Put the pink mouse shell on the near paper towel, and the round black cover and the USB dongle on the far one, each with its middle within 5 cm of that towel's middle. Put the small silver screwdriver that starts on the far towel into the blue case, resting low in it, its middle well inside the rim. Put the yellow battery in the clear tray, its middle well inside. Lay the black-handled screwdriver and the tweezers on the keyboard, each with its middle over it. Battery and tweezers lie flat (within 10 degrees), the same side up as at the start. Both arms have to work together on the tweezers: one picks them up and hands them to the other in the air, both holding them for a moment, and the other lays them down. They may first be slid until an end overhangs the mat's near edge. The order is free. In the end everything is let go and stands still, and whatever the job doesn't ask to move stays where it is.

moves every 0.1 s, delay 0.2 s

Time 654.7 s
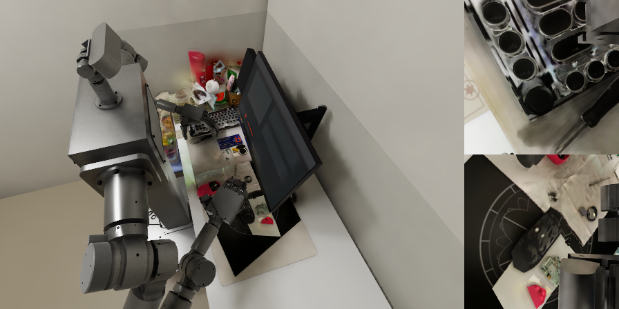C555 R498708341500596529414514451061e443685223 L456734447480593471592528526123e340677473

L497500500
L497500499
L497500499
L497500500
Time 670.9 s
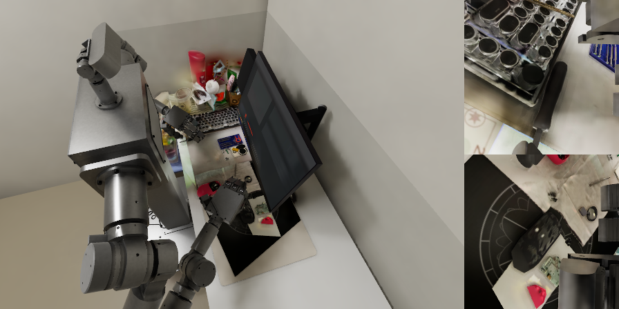C555 R498708341500596529414514451061e443685223 L447729440516599503596485476084e337675470

L498500501
L498500501
L497500500
L497500500
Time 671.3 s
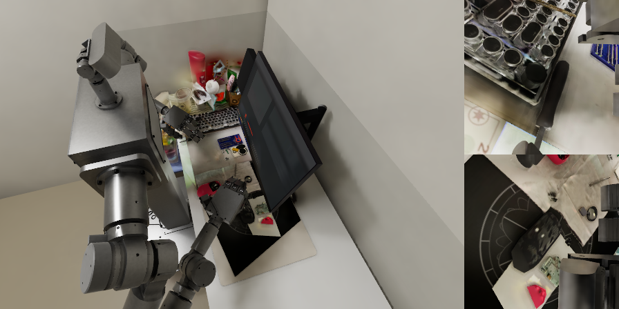C555 R498708341500596529414514451061e443685223 L446729441516599503596485476084e337675470

L498501501
L499500501
L499500500
hold
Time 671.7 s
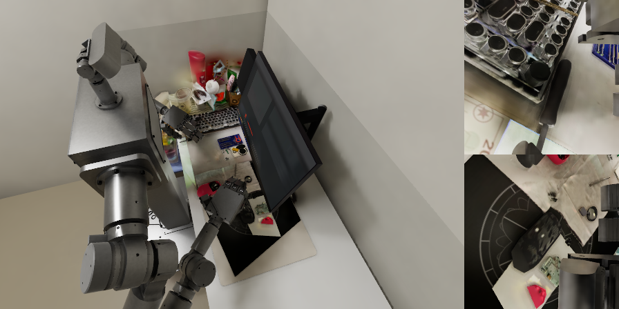C555 R498708341500596529414514451061e443685223 L445729441516599503596485476084e336674470

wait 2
L500506501
L499511503
L499513504
L500508502
L503503495
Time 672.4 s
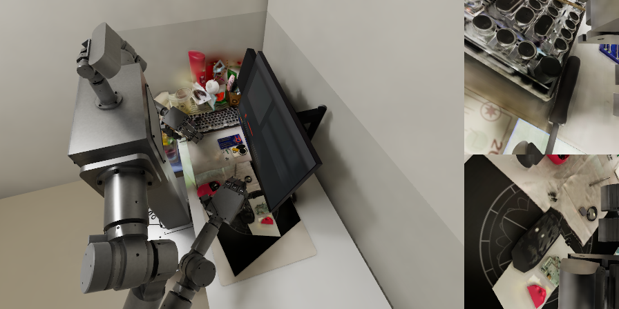C555 R498708341500596529414514451061e443685223 L444733442516599503596485476084e337675470

L505502489
L506503487
L503502492
L504500493
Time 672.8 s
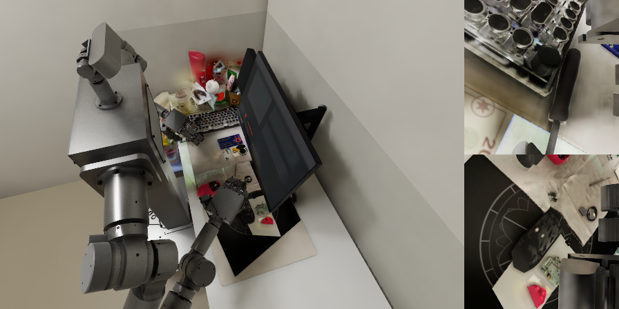C555 R498708341500596529414514451061e443685223 L445735440516599503596485476084e338676469

L505500489
L506500487
L506500489
L507500490
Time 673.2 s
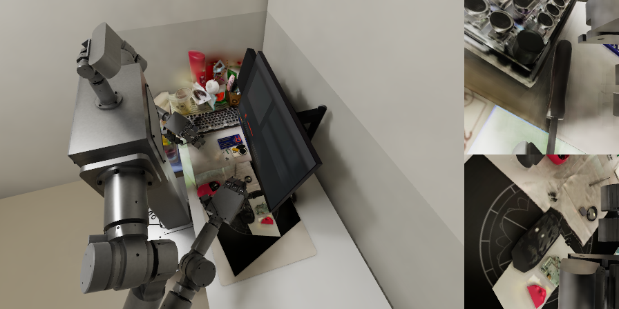C555 R498708341500596529414514451061e443685223 L447735435516599503596485476084e339678466

L508500489
L508500488
L507499490
L508499491
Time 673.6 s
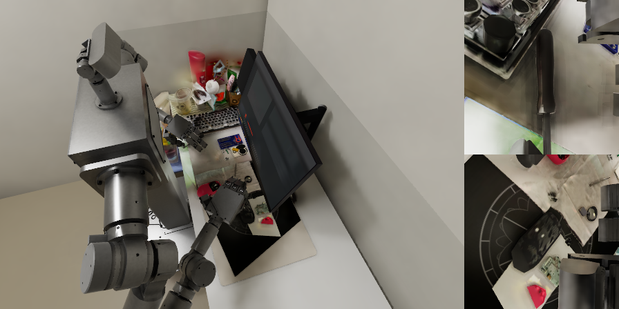C555 R498708341500596529414514451061e443685223 L449735431516599503596485476084e341679464

L509500490
L509500491
L508500492
L505500495
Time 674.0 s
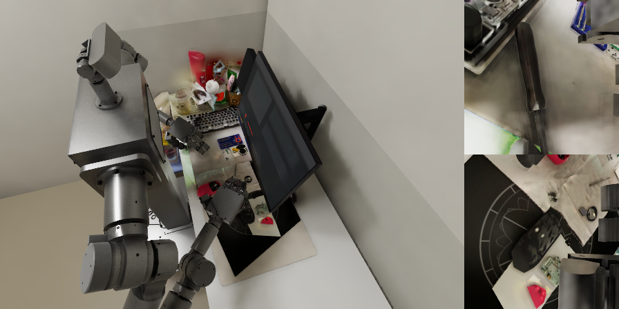C555 R498708341500596529414514451061e443685223 L453735426516599503596485476084e343681461

L505500496
L506500495
L507500495
L506500496
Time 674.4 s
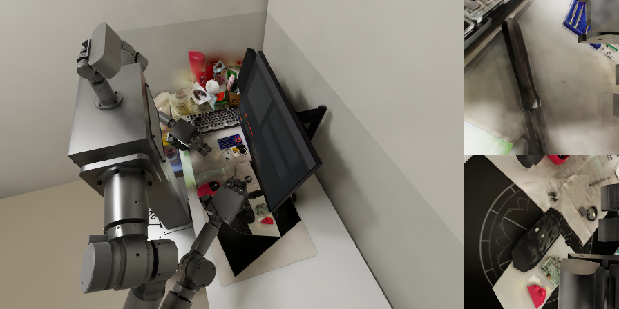C555 R498708341500596529414514451061e443685223 L455735424516599503596485476084e345682460

L505500497
L505500498
L505502498e505504493
L507503498e506504493
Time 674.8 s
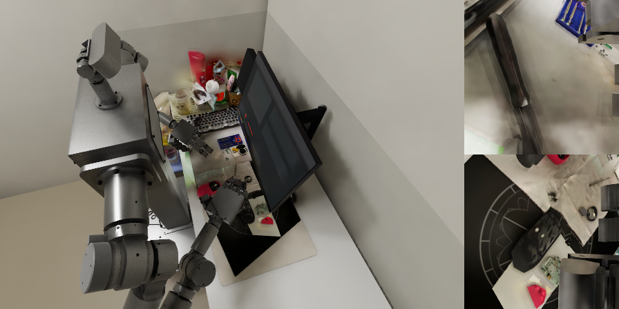C555 R498708341500596529414514451061e443685223 L457735422516599502596485476087e346683460

L504499498
L503500499
L503500499
L503500499
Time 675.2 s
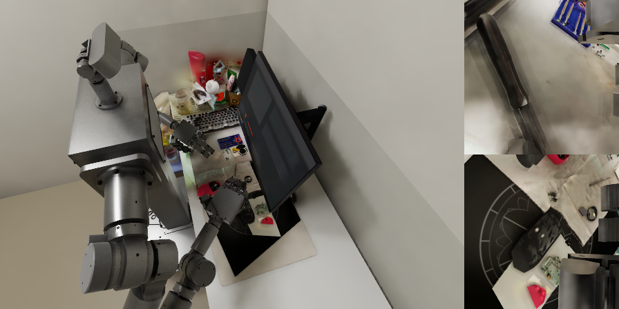C555 R498708341500596529414514451061e443685223 L459735421516599502596485476084e347684458

L503500498
L503500499
L502500499
L502500499
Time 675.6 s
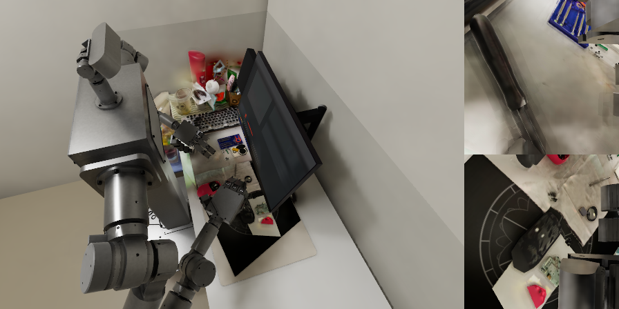C555 R498708341500596529414514451061e443685223 L460735421516599503596485476084e348685458

L502500499
L502500499
L502501499
L502501499
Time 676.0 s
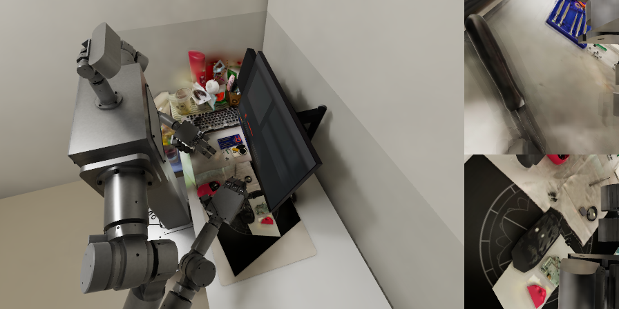C555 R498708341500596529414514451061e443685223 L461735420516599503596485476084e349685457

L502500499
L503500499
L502500499
hold
